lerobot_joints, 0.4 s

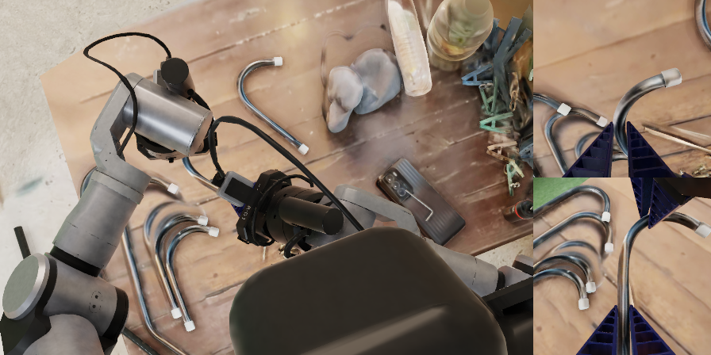R joints -4 -20 42 -115 -7 57 -86, 301 10 87, 48 47 -74, 69 -72 0, 14. L joints -54 19 -44 -70 41 87 57, 406 62 91, 8 -3 -100, -27 -96 0, 16. Camera 136 16 1193, 16 -6 -99, -36 -93 0
{"right_j1.pos": -4.1, "right_j2.pos": -19.8, "right_j3.pos": 42.4, "right_j4.pos": -114.7, "right_j5.pos": -7.4, "right_j6.pos": 57.4, "right_j7.pos": -86.3, "right_grip.pos": 13, "left_j1.pos": -54.1, "left_j2.pos": 18.6, "left_j3.pos": -43.8, "left_j4.pos": -69.6, "left_j5.pos": 41.2, "left_j6.pos": 87.4, "left_j7.pos": 57.4, "left_grip.pos": 15}

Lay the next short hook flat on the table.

{"right_j1.pos": -6.5, "right_j2.pos": -21.1, "right_j3.pos": 43.2, "right_j4.pos": -113.6, "right_j5.pos": -8.3, "right_j6.pos": 57.1, "right_j7.pos": -84.4, "right_grip.pos": 0, "left_j1.pos": -53.5, "left_j2.pos": 22.0, "left_j3.pos": -42.5, "left_j4.pos": -76.3, "left_j5.pos": 42.8, "left_j6.pos": 91.6, "left_j7.pos": 56.8, "left_grip.pos": 25}
